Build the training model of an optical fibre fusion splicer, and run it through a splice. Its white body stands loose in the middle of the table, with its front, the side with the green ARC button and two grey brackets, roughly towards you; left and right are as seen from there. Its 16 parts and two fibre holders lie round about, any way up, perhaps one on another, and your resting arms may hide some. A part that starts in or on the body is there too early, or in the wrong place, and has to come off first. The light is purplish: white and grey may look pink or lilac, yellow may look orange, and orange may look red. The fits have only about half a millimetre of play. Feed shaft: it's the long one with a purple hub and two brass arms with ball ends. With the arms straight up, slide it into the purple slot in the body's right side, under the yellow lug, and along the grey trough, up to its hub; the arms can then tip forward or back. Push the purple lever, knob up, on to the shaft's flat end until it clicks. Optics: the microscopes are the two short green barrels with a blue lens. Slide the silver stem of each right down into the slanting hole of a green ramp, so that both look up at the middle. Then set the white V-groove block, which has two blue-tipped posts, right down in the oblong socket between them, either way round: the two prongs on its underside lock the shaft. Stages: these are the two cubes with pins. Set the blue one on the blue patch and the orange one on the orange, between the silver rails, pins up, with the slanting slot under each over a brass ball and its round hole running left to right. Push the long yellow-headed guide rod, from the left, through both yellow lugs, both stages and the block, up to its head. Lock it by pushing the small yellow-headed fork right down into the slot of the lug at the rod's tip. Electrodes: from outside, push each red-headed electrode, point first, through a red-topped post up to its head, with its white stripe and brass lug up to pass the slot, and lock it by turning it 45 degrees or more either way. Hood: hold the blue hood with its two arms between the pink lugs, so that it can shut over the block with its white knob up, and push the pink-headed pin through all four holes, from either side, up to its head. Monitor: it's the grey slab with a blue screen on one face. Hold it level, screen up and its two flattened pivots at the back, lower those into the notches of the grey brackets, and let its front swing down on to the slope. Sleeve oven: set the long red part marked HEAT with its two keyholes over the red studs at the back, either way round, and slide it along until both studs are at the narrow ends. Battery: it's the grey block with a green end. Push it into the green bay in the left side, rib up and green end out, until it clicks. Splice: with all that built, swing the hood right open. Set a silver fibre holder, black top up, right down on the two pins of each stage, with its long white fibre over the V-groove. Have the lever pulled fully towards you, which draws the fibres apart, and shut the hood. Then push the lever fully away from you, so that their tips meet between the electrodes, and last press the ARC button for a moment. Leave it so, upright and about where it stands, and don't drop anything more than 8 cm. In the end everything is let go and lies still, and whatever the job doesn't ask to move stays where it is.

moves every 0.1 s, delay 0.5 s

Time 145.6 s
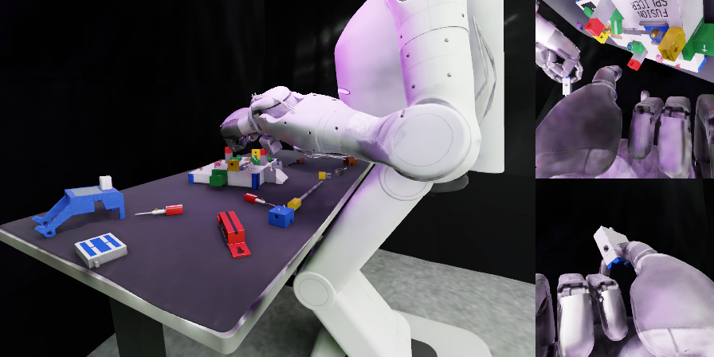C515 R490498506452416526588454516018e612510500 L478527450487566574401489492048e562515352

R504494446548484506490e479461535
R507509460549486506490e483458533
R509521476550489505490e487455530
R508528494549493505490e493454527
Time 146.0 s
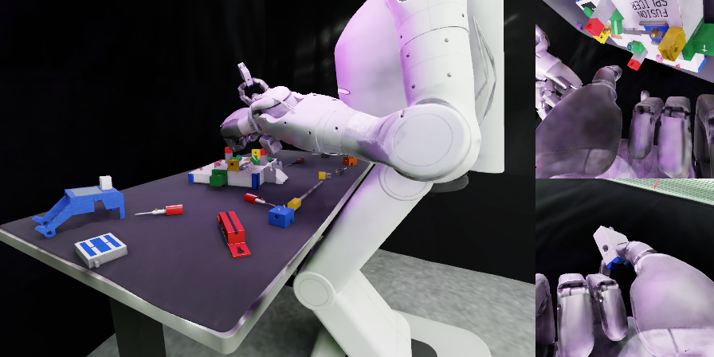C515 R484479478462415463587454516018e603500513 L478527450487566574401489492048e562515352

R505531513546496505490e497455523
R503530527543498505490e501457519
R502525536539500504490e504461515
R500519542534501504490e507466512
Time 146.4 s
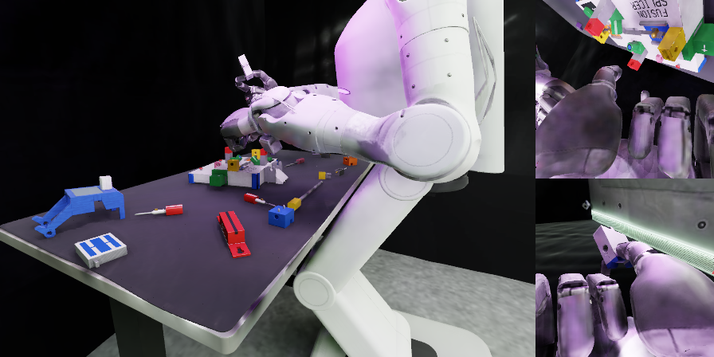C515 R487483458483463409589455501018e595483526 L478527450487566574401489492049e562515352

R499514543529502504490e507471509
R500508538523503503490e508477507
R500504529517502502490e507484504
R499502518509501502490e504490502
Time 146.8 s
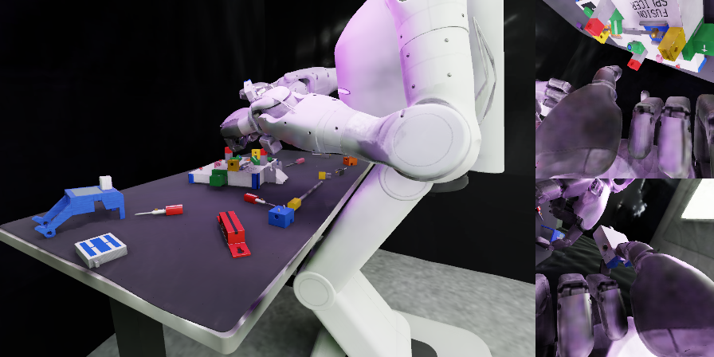C515 R489497467487527404592468479018e595466535 L478527450487566574401489492049e562515352

R500500506e501496501
hold
hold
hold
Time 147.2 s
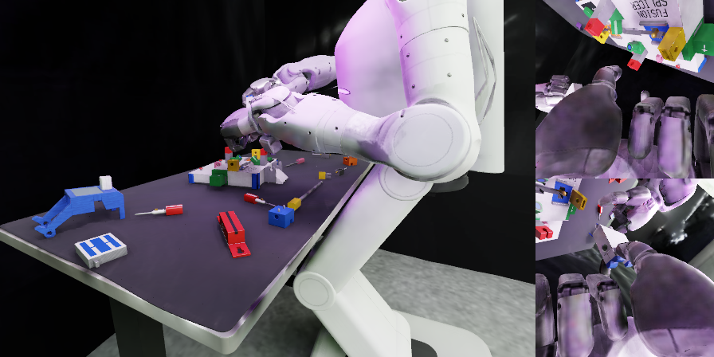C515 R489502483483558420593482467018e597456538 L478527450487566574401489492049e562515352

hold
R497511498504500499490e494500499
R492537492513500499490e480503494
R488561485522498499490e466505489
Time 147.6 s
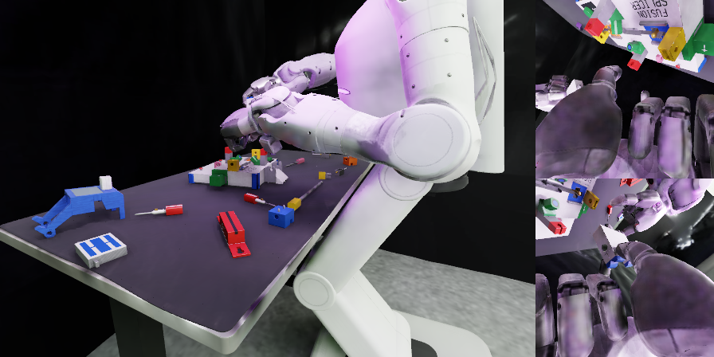C515 R489502484482560422593484466018e596455538 L478527450487566574401489492049e562515352

R488568482526496501490e459506484
R490555483524494504490e463504483
R494533488515495503490e476502488
R497511494505498501490e491501495
R499502499
hold
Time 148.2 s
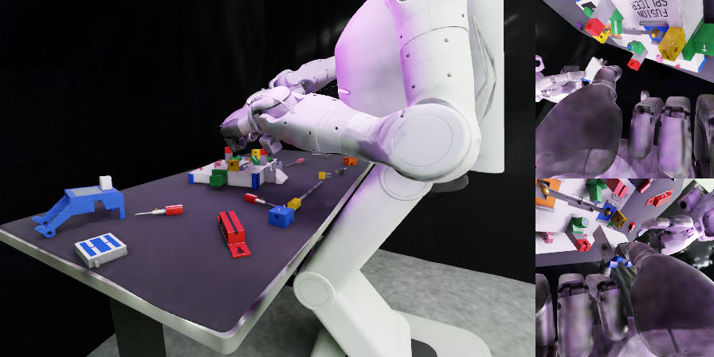C515 R485525480484580442593494465018e587456535 L478527450487566574401489492049e562515352

hold
hold
R500502500
R500503500
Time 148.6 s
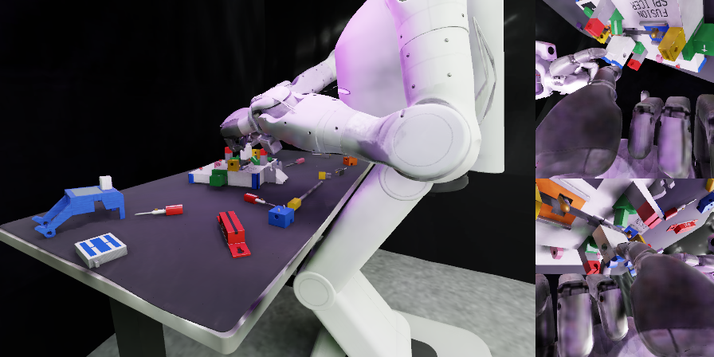C515 R483533477484586452595501469018e579457531 L478527450487566574401489492049e562515352

R500503499500501501490
R500503499
R500503499
hold
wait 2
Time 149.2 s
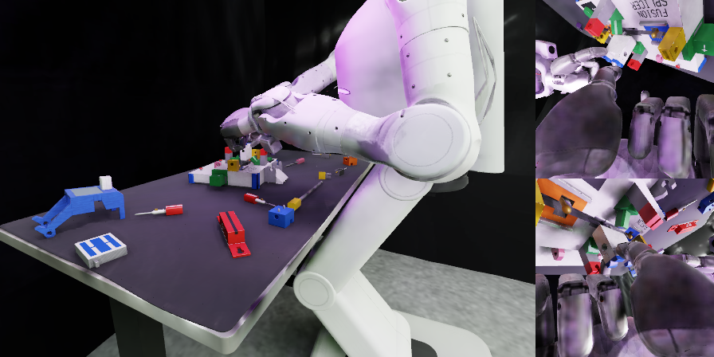C515 R483534477483586453595501468018e579457531 L478527450487566574401489492049e562515352

hold
R500502500
R500503500
R500503500
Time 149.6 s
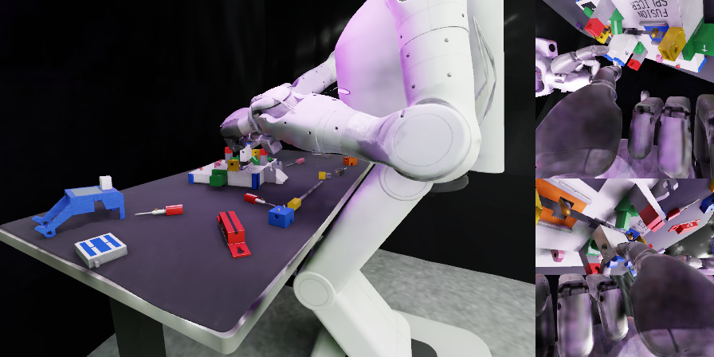C515 R483535477482586453595502468018e579458531 L478527450487566574401489492049e562515352

R500502500
R500502500
R500503500
R500503499
R500502499
R500502500
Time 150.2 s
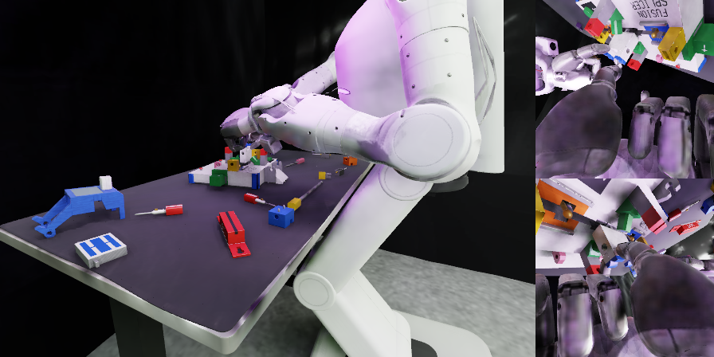C515 R483536477482586453595502468018e579458530 L478527450487566574401489492049e562515352

R501503500
R501503499
hold
hold
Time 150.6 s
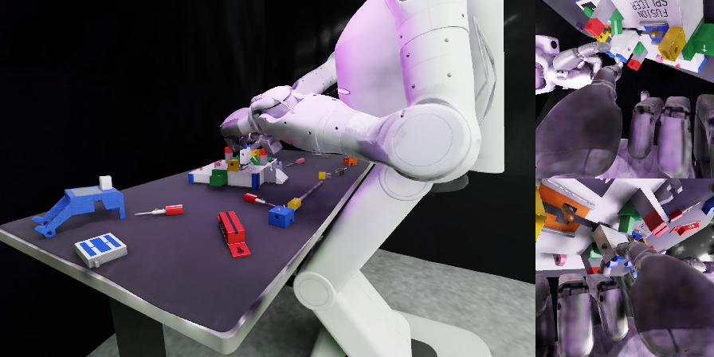C515 R483537477482586453595502468018e579459530 L478527450487566574401489492049e562515352

hold
hold
hold
R500501500499501500490
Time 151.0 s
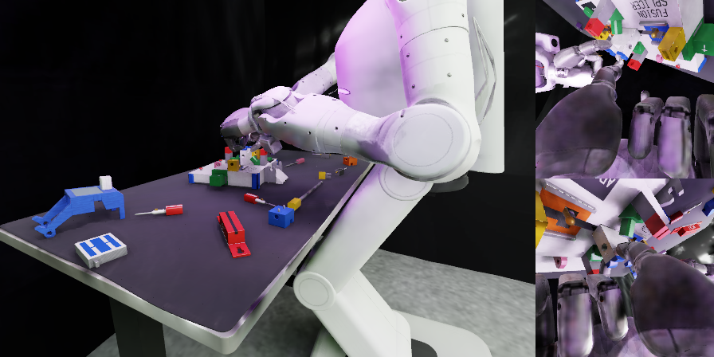C515 R483538477482586453595502468018e579459530 L478527450487566574401489492049e562515352

R500503500
R500503500
R500503500
R500503500
R500503500
R500503500
R500503500
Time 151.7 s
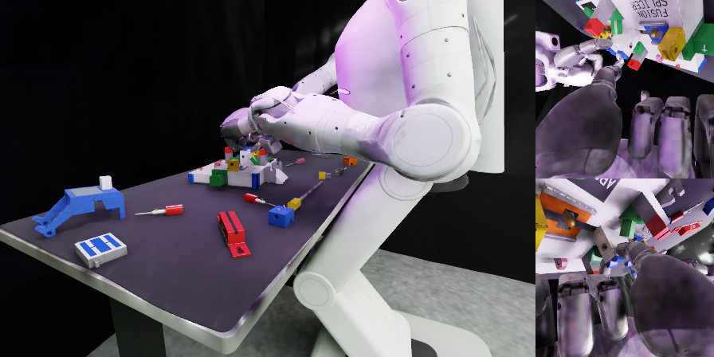C515 R483539477482586452594501467018e578460530 L478527450487566574401489492049e562515352

R500503500
hold
hold
hold
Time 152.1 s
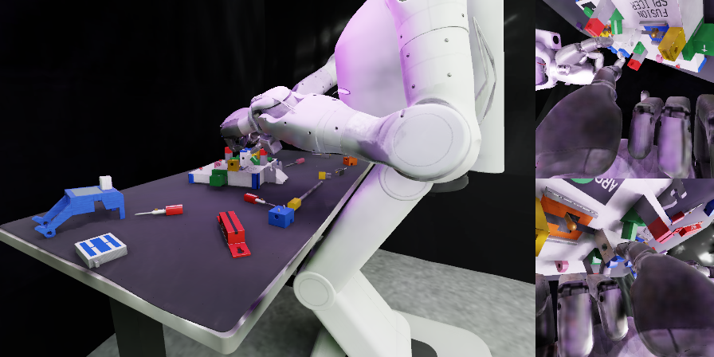C515 R483540477482586452594501467018e578460530 L478527450487566574401489492049e562515352

hold
R500501500500500500518
R500501500500500500518
R500501500500500500512
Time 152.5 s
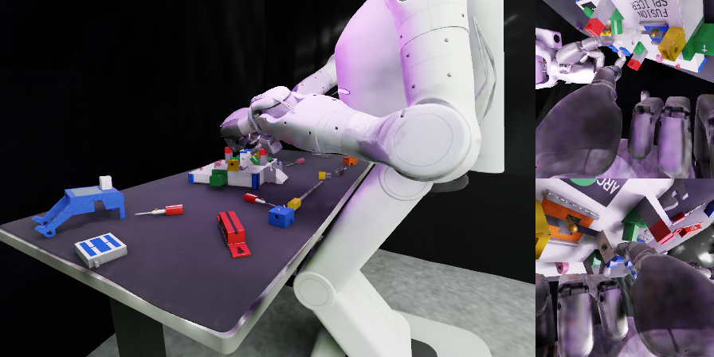C515 R483540477482586452594501467018e578461529 L478527450487566574401489492049e562515352

hold
hold
hold
hold
R501494501
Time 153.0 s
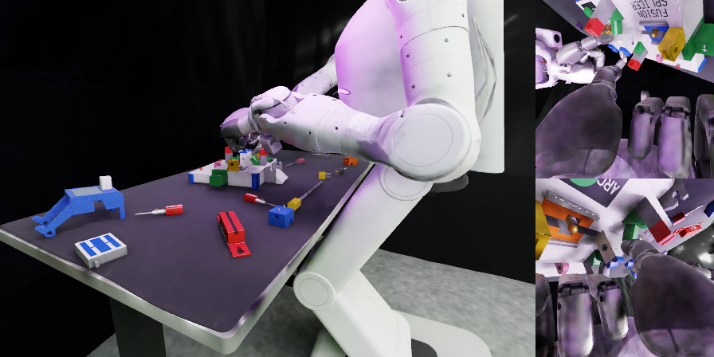C515 R483541477482586452594501467031e578461529 L478527450487566574401489492049e562515352

R502489502
R501487504
R501487505
R501486505
R501489503
R500495502
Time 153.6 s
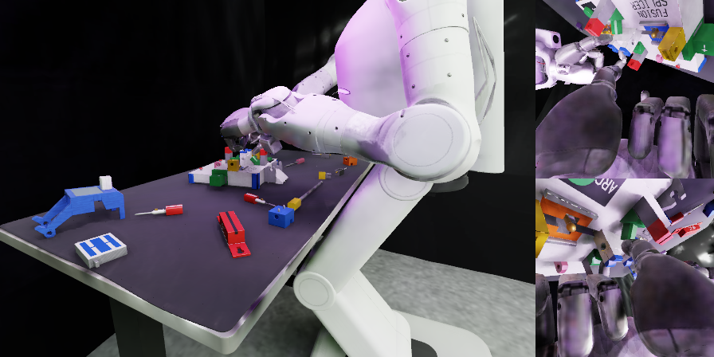C515 R483539477482586452595501467031e579460530 L478527450487566574401489492049e562515352

hold
hold
hold
L501497504501501501500e496500499
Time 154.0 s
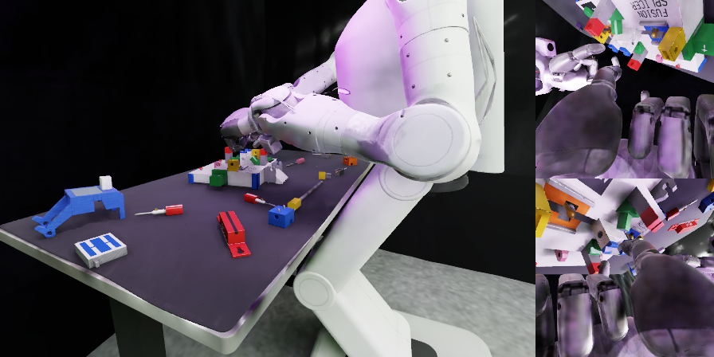C515 R484533479482586452594502467031e581457532 L478527450487566574401489492049e562515352

L504488513503505502500e486498496
L508478524506509504500e473496492
L513471531508511506500e462492488
L517471530508513506500e454486485
L518476524507513505500e449480482
L517485516505512503500e448472480
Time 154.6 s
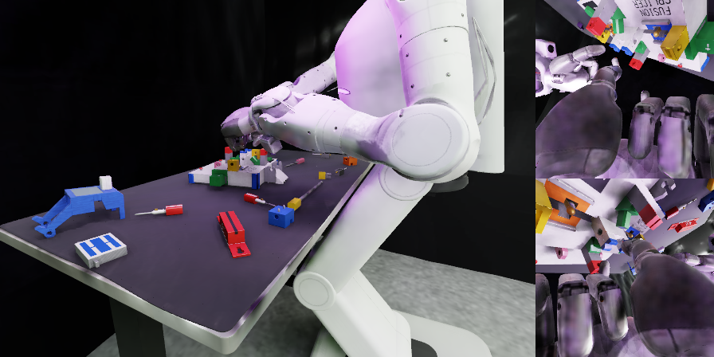C515 R484533479482586452594501467031e581457532 L479525453488564576401488495049e558514350

L511495505502509502500e450466479
L502503493499505500500e456460478
L492508482497501499500e464458478
L482511473496497499500e472457478
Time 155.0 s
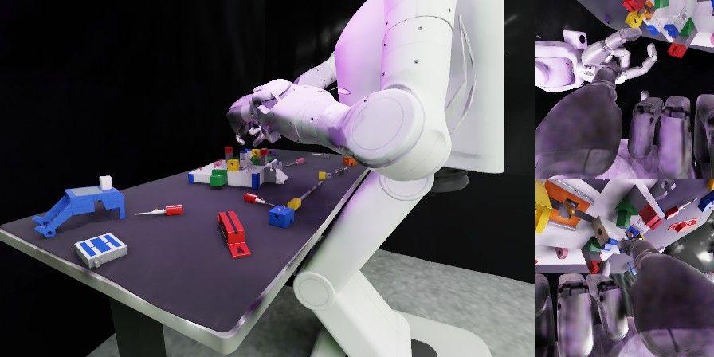C515 R484533479482586452594501467031e581457532 L487513466499553585403480511049e541508344

L477512469496494498500e480460480
L476510469496493498500e487466483
L479507474497494498500e493474487
L486504483498496499500e497485492
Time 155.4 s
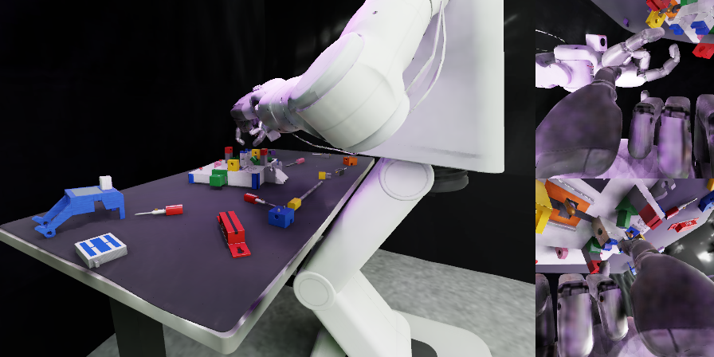C515 R484533479482586452594501467031e581457532 L489513464507553585404480520049e523494336

L494501493e499494497
hold
hold
hold
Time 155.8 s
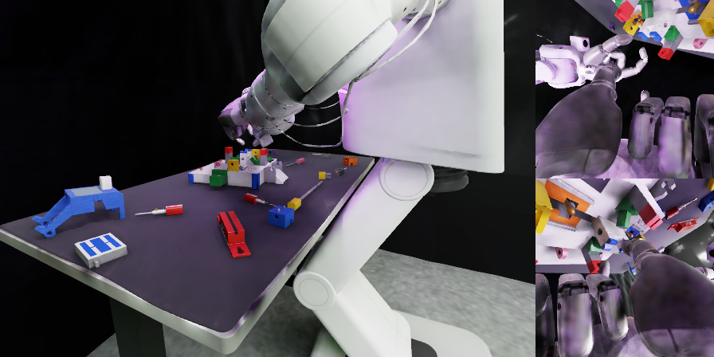C515 R484533479482586452594501467031e581457532 L480518452501557582402485512049e516480329

hold
L501500501e500500500
L504501502e499500501
L507502504500502500500e497499502
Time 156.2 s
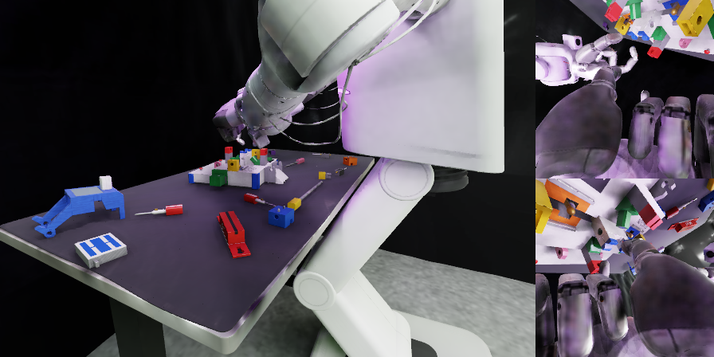C515 R484533479482586452594501467031e581457532 L479518450500558582402485511049e515477328

L511502506500504501500e496498503
L515502508499505501500e495498504
L518503509499505500500e493498506
L521505509499506500500e492496507
L523506509499507501500e491495507
L525506509498508502500e490495508
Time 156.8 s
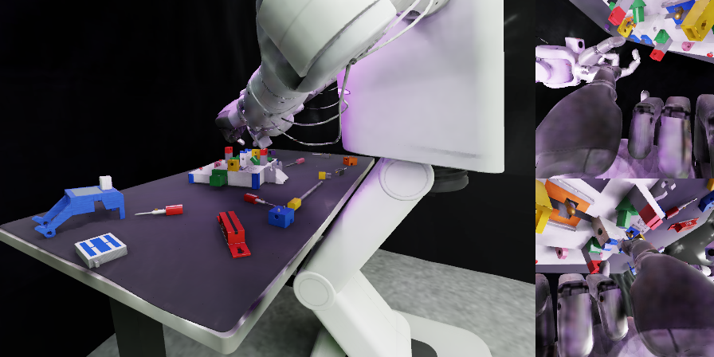C515 R484533479482586452594501467031e581457532 L482519451502558582402485514049e514477329

L527507507498508502500e490493508
L527509504497509502500e489492508
L528510502497509502500e489490509
L528511499496509502500e488488509
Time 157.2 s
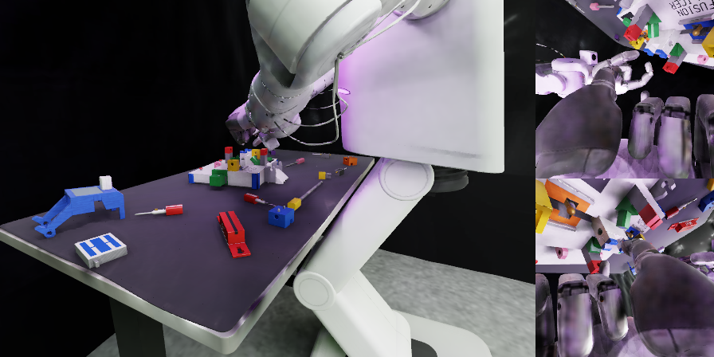C515 R484533479482586452594501467031e581457532 L491521455510559580404485523049e511475331

L526512496495509502500e489486509
L524513492495509503500e489485508
L523514488495509503500e490483508
L520515484494509503500e490481508
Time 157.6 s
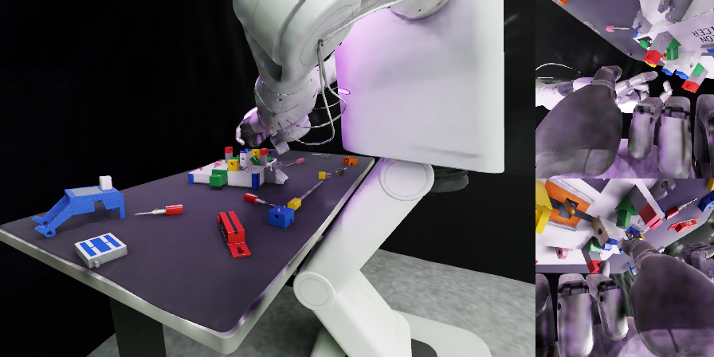C515 R484533479482586452594501467031e581457532 L503526457518563575408484536049e507472335

L516516480493508504500e491480507
L513516476493508504500e492479506
L509516472492507504500e493477505
L505514469492506504500e495477504
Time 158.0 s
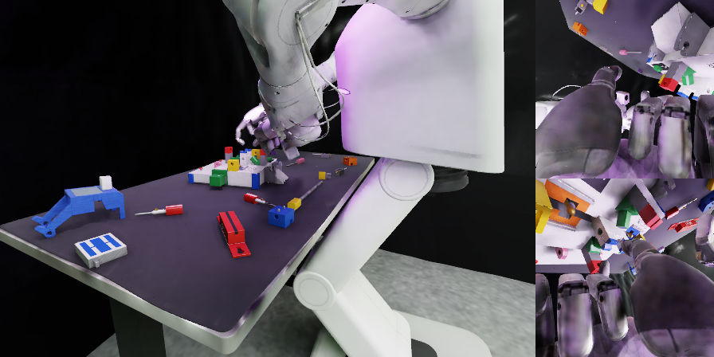C515 R484533479482586452594501467031e581457532 L514532453526570567414485549049e502465338

L501513467492504504500e496476503
L499512465492504504500e497476503
L496510464491503505500e499476502
L494508463491502504500e501476500
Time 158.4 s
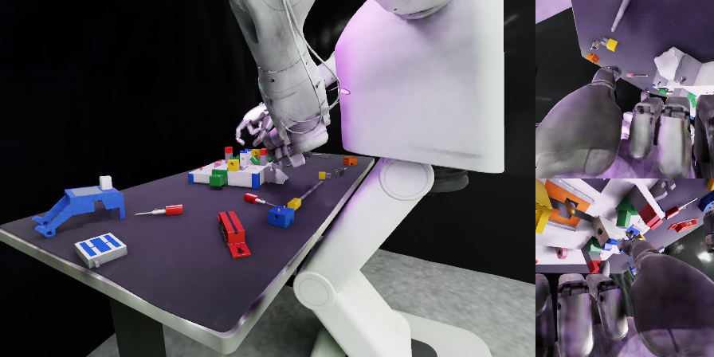C515 R484533479482586452594501467031e581457532 L521540442529578555421487560049e499457341

L491507463492501504500e502477500
L491505463493500504500e503478499
L490502464493499504500e504479498
L490501466493499503500e505480498
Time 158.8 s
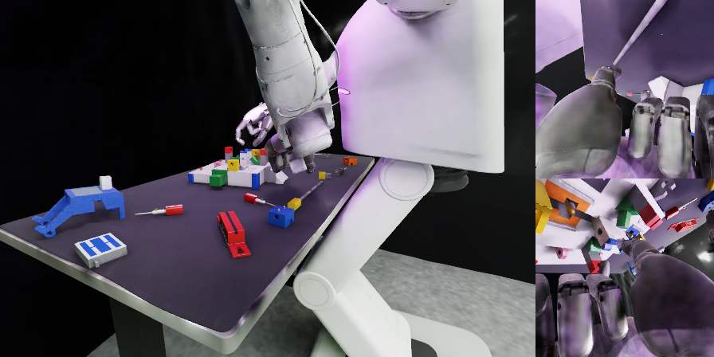C515 R484533479482586452594501467031e581457532 L521545426527586543425491566049e498446342

L491500469494499503500e505481498
L492498471495498503500e505483498
L492498474495498502500e506485498
L493498477496498502500e505487497
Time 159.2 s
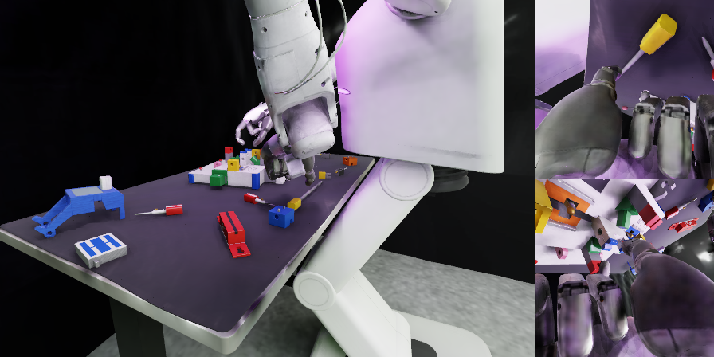C515 R484533479482586452594501467031e581457532 L517548410523592532426495567049e499437341

L494497481497498502500e505489498
L495497485497499502500e504491498
L497498489e503494499
L499499494499499500500e501497499
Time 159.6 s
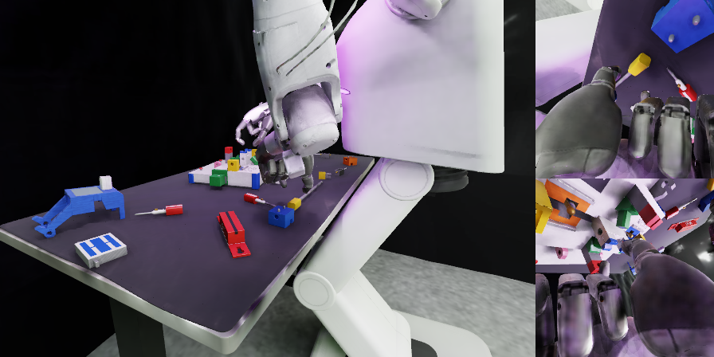C515 R484533479482586452594501467031e581457532 L514547397519595524424498565049e501430340

Le501499500
hold
hold
hold
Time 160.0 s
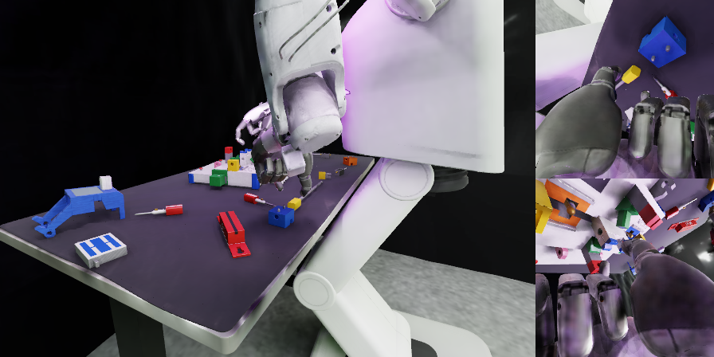C515 R484533479482586452594501467031e581457532 L512546390516596521422499563049e503426339

hold
L493504490500496500500e503502494
L482510473500489501500e508506483
L482510470500488501500e509507482
L492504485501494500500e505503491
L499500498
hold
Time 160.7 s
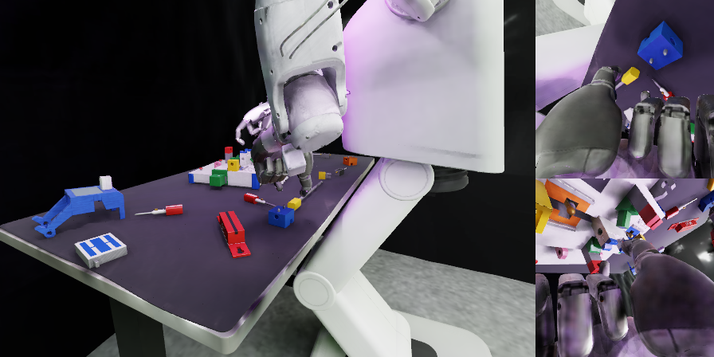C515 R484533479482586452594501467031e581457532 L510547387516597521421500561049e503426338

hold
hold
L500503501
L500506502
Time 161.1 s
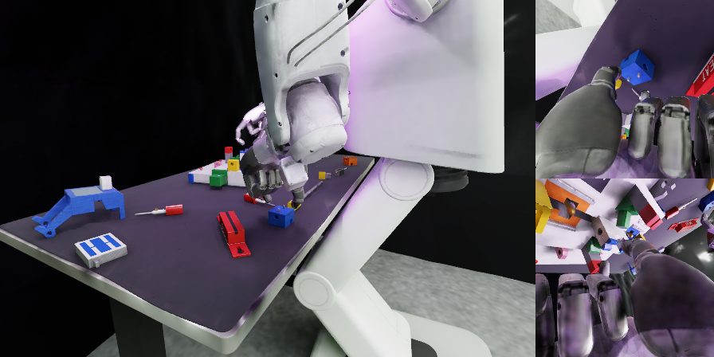C515 R484533479482586452594501467031e581457532 L506550380513596523415499552049e506428334

L500507501e511510482
L500506501e513510479
L500505502501500500500
L501504502
L501503501
L500504500e506506492
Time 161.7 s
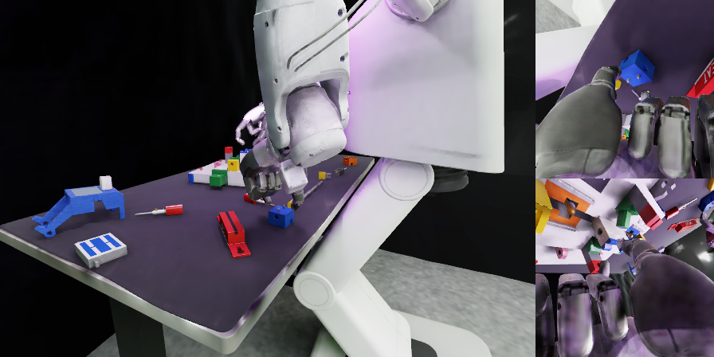C515 R484533479482586452594501467031e581457532 L506552380513597523415499552049e507430332

L500504500e507507491
L500503501
L501503501
L501504501
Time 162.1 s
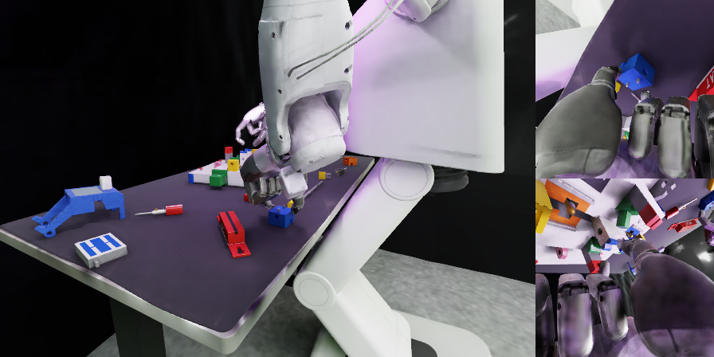C515 R484533479482586452594501467031e581457532 L506553381513596524415499552049e510433327

L500504500
L500504500
L501503500
L501502500
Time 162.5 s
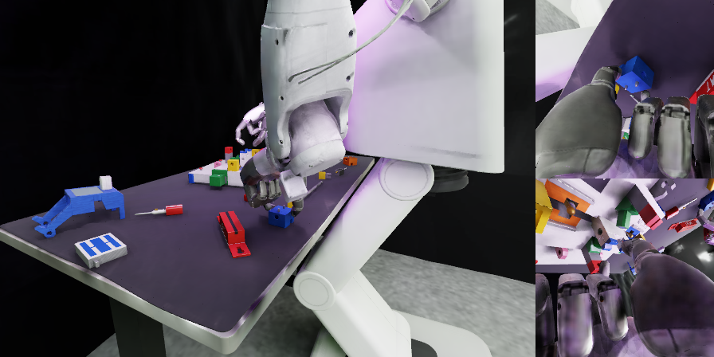C515 R484533479482586452594501467031e581457532 L506555381513596524415499552049e511435324

L500503500
L501504501
L501503501
hold
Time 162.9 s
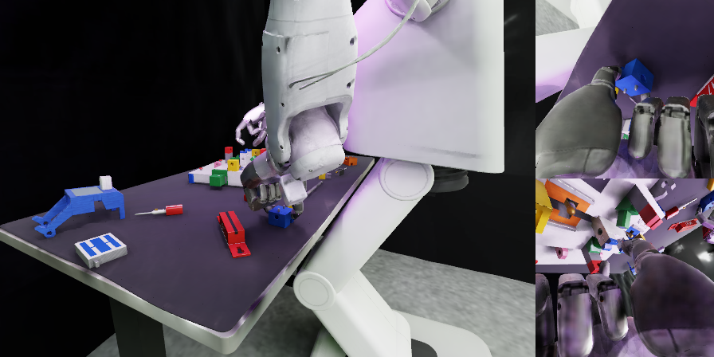C515 R484533479482586452594501467031e581457532 L506556381513596524415499552049e512437323

hold
hold
hold
L500500499500501499477
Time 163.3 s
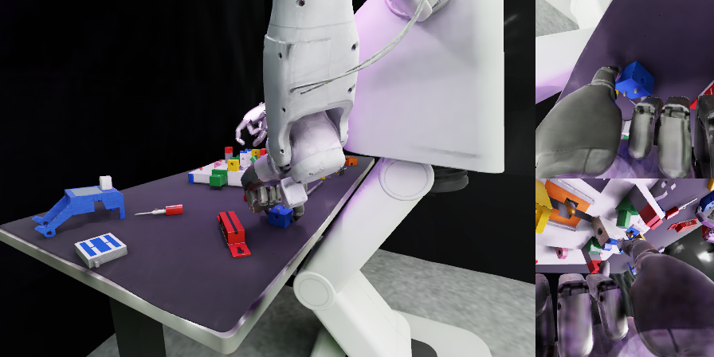C515 R484533479482586452594501467031e581457532 L506557382513596524415499552049e513439322

L500500500500501499477
L500500500500500500492
L500500500500500500492
L500500500501500500492
L500494500
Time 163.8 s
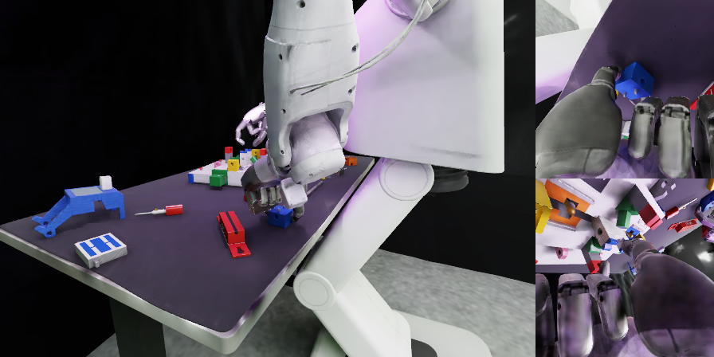C515 R484533479482586452594501467031e581457532 L507558381514596523415499553037e513439322

L500487500
L499491500
L499492500
L500488500
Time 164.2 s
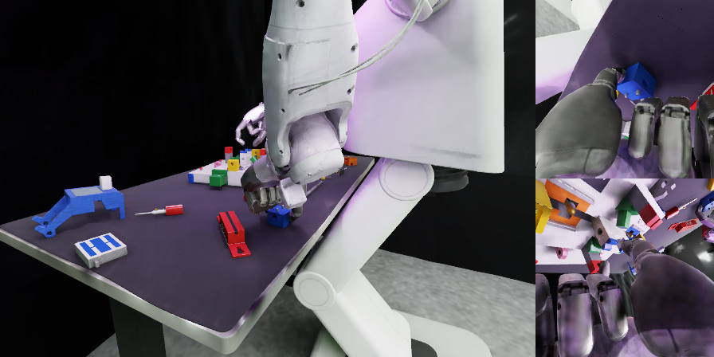C515 R484533479482586452594501467031e581457532 L506557382513596524415499553037e513438323

L498486500
L498487500
L499493500
L500498500
